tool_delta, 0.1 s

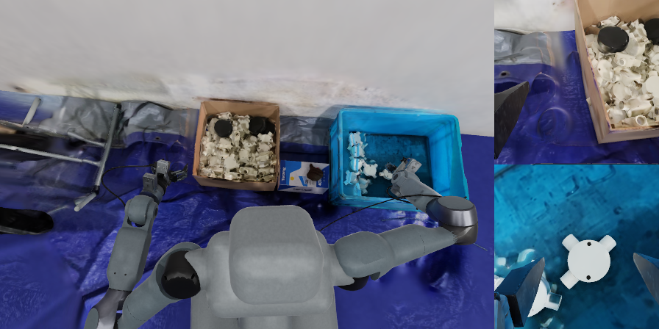R 700 1430 416, 31 85 43, 81 0 -58, 76. L -307 1190 384, 18 61 77, 98 -2 -21, 101. Camera 1552, -1 96 30, 100 1 0

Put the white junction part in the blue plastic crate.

R517488446504502497501
